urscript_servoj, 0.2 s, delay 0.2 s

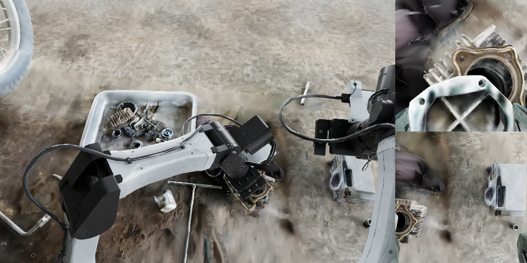R joints -13 78 98 -85 -6 -11, 272 -299 304, 44 0 -90, -1 -100 -1, 98. L joints -54 112 94 -50 0 -2, 271 -120 128, 23 -30 -92, -79 -61 0, 84. Camera -100 -39 830, 58 6 -81, 11 -99 0
servoj([-0.2341, 1.3552, 1.7091, -1.4798, -0.1049, -0.1956]) # right
rq_move(0) # right
servoj([-0.9430, 1.9471, 1.6358, -0.8692, -0.0069, -0.0304]) # left
rq_move(37) # left

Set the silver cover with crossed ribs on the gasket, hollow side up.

servoj([-0.9905, 1.9549, 1.6700, -0.8539, -0.0071, -0.0009]) # left
rq_move(53) # left
